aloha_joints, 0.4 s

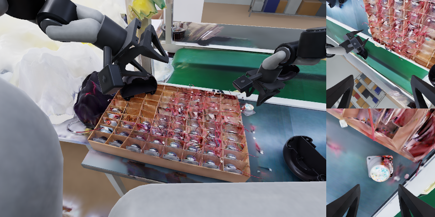R joints -79 60 -82 -94 0 5 -67, 485 -265 64, 0 0 -100, 94 33 0, 49. L joints -64 82 -46 -127 -34 -55 -16, 394 83 259, 18 -71 -68, 28 70 -65, 73. Torso joints 480. Base. Camera 62 60 459, 70 0 -72, -1 -100 -1
[-1.124, 1.433, -0.802, -2.218, -0.598, -0.955, -0.281, 0.81, -1.385, 1.043, -1.439, -1.634, 0.003, 0.086, -1.170, 0.54, 0.480, 0.000, 0.000, 0.000]

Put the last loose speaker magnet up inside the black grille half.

[-1.124, 1.433, -0.802, -2.218, -0.598, -0.955, -0.281, 0.83, -1.304, 1.002, -1.455, -1.602, -0.025, 0.099, -1.117, 0.56, 0.480, 0.000, 0.000, 0.000]
